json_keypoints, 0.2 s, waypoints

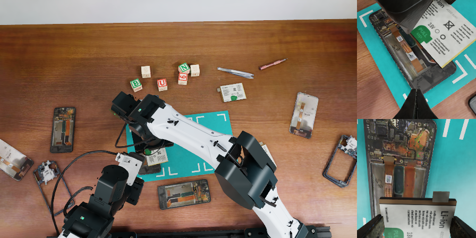R 274 98 67, 0 0 -100, 21 -98 0, 60. L 193 153 71, 60 -29 -75, -43 -90 1, 0. Camera 37 46 907, 35 -3 -94, -3 -100 1
{"right": {"points": [274.1, 97.4, 187.1, 265.9, 137.0, 67.3, 282.4, 59.0, 66.9]}, "left": {"points": [120.8, 188.0, 160.4, 188.3, 144.0, 70.9, 197.0, 162.0, 70.8]}}

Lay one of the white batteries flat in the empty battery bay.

{"right": {"points": [282.2, 120.1, 174.3, 278.5, 158.1, 54.8, 287.9, 85.3, 53.9]}, "left": {"points": [125.0, 177.7, 143.3, 190.1, 130.2, 53.8, 199.7, 147.8, 53.8]}}
